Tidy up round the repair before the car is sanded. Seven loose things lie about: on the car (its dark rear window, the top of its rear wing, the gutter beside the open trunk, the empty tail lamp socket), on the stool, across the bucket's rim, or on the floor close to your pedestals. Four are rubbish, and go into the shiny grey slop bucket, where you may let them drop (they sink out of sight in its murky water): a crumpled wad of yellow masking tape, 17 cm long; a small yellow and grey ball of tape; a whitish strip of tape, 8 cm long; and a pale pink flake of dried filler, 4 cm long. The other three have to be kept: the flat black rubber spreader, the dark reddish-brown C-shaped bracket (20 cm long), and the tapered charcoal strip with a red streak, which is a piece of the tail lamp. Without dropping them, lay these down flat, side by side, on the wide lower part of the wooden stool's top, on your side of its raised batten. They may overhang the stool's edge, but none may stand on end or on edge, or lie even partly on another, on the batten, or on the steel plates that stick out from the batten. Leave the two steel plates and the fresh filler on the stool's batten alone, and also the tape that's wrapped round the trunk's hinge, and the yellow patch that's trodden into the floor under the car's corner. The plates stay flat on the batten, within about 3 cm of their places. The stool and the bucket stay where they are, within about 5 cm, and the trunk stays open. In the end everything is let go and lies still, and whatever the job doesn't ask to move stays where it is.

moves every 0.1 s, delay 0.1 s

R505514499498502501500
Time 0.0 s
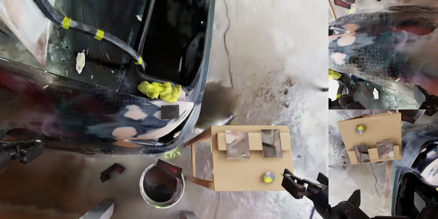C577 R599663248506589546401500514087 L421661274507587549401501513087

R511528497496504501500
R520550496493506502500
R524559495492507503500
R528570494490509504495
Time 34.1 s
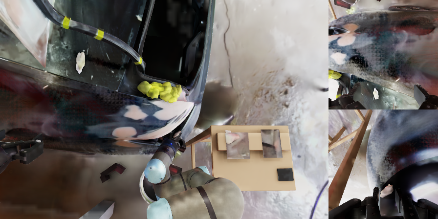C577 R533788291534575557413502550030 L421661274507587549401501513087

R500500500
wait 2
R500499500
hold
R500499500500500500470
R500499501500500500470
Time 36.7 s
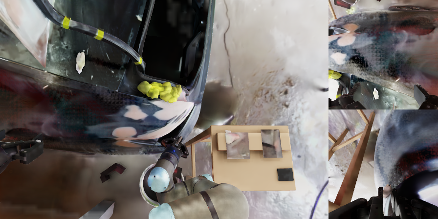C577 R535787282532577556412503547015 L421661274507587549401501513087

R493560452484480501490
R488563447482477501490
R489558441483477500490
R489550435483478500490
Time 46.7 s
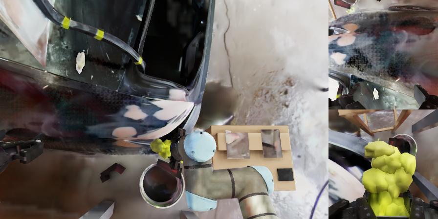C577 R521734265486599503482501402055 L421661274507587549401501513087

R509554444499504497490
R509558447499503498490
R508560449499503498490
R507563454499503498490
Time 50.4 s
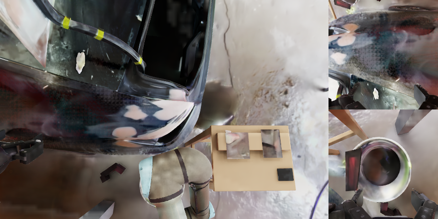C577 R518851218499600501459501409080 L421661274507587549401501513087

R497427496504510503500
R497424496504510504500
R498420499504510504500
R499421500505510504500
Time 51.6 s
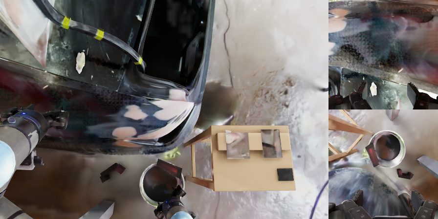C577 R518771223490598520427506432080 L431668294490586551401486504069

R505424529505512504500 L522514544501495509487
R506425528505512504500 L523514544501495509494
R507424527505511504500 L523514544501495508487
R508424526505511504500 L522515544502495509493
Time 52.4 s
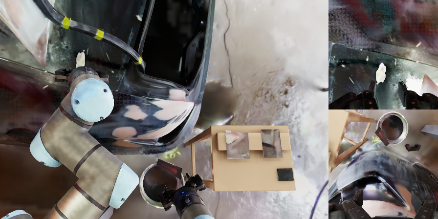C577 R523716241489593534410505456080 L447679325465579550407465491041

R510422518504511504500 L494531529
R510422516504510504500 L491528522
R510422515505510504500 L493515510
R510422514505510503500 L497508504
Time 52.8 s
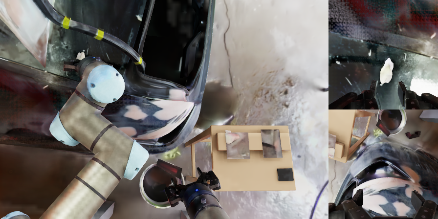C577 R527688247489591541405503468080 L446689335462578550408462489039

R510429512504510503500
R509435510503509503500
R507452507502507503500
R505462506502505502500
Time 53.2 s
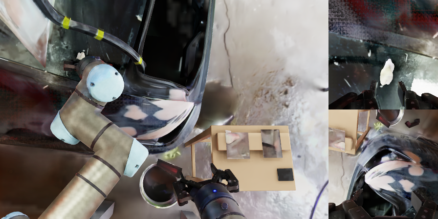C577 R531661251491588547402500481080 L446690336462578550408462489039

R503481503
R502491502
hold
hold
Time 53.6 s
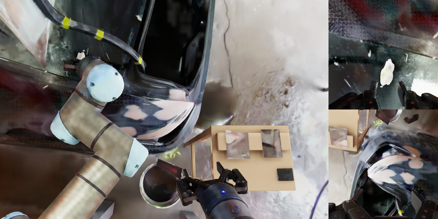C577 R531656252491587548401499483080 L446690336462578550408462489039

hold
L495504511496501501500
L490508521491503501500
L487516526492503501500
L487522521496502500500
L490523514
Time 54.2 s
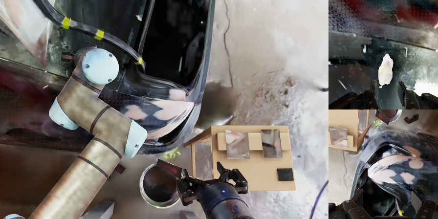C577 R532656252491587548401500483080 L442694342462581545408460495039

L490520510
L495512505
L497505503
hold
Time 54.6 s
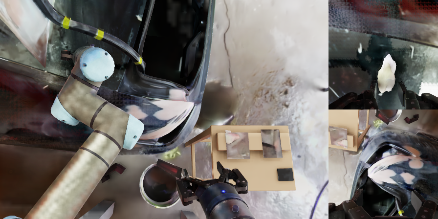C577 R532656252491587548401500483080 L440700346463581545408460495039

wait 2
L500501500
hold
L500501500
L499501500
L499502500
L499502500
hold
L500502500
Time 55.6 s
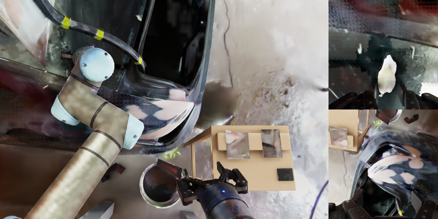C577 R532656252491587548401500483080 L439701346462581545408460495039

hold
L499502500
L499501501
L499502501
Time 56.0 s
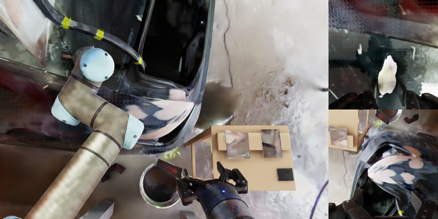C577 R532656252491587548401500483080 L439701346463581545408460495039

L499502500
L500500500
hold
L500499500
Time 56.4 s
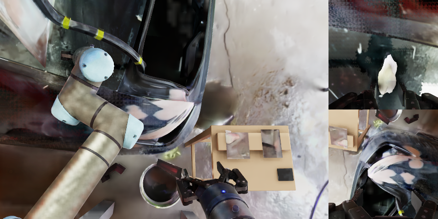C577 R532656252491587548401500483080 L439701346463581545408460495039

hold
L501499500500500500461
L501498501500500500461
L501498501500500500463
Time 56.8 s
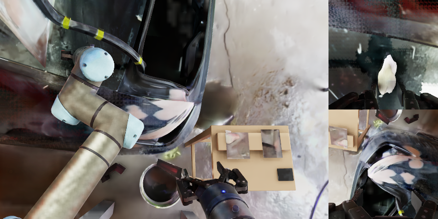C577 R532656252491587548401500483080 L439701346463581545408460495031

L500498501500500500475
L503492498501500500475
L506485496501500500475
L510475489
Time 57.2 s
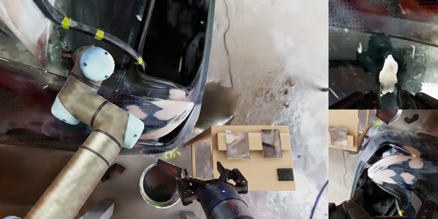C577 R532656252491587548401500483080 L440700346462581545408460495025

L512471485
L512472483
L511475485
L506485492
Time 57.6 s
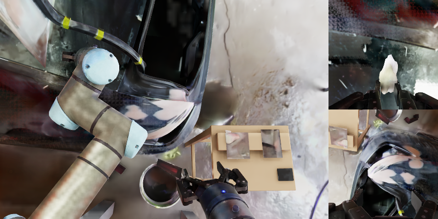C577 R532656252491587548401500483080 L444692341462581545408460495025

L503491496
L501497500
L501498500
L501498500
L500498500
L500498500
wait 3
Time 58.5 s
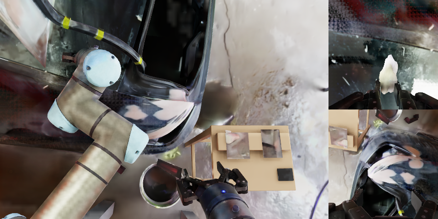C577 R532656252491587548401500483080 L445689339463581545408460495025

hold
L505494489499499499490
L510488478499498498490
L513500457498495496490
L512517446498493495490
L509536435497492495490
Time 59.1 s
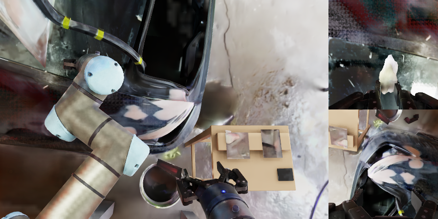C577 R532656252491587548401500483080 L448687330463583543407463492025

L508540435498493496490
L506546434498493496490
L506547435498493496490
L509548436497492495490
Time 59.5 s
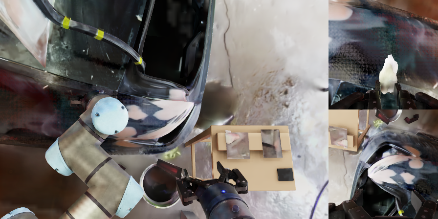C577 R532656252491587548401500483080 L450701306465586537407468484025

L512548437497492495490
L515548437497492494490
L517547437497492494490
L522546438498492494490
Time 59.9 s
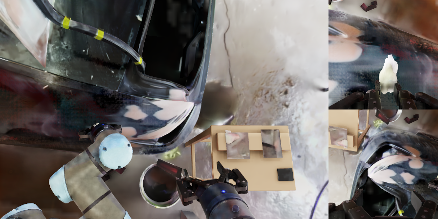C577 R532656252491587548401500483080 L454718284467589531407474476025

L524545439498492495490
L527545439498492495490
L528544440497492495490
L531543440497493496490
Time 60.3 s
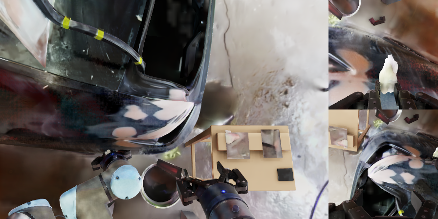C577 R532656252491587548401500483080 L464736259471593524408480466025

L532543441498493496490
L535544443498492495490
L535545445497491494490
L535549449497491494490
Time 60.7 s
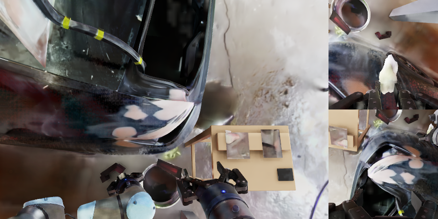C577 R532656252491587548401500483080 L475750240475595520410485459025

L534554453497491495490
L533560460497490495490
L531564466497490494490
L529569473497490494490
